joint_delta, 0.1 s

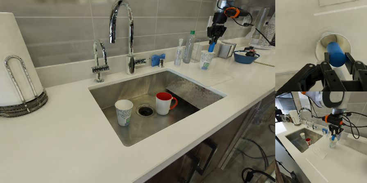R joints -17 26 -8 -92 4 117 -17, 620 -263 178, -1 1 -100, 13 99 1, 29. Camera 96 600 336, 73 -44 -52, -50 -86 2

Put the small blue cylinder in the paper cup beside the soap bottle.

R500549506496504559503471
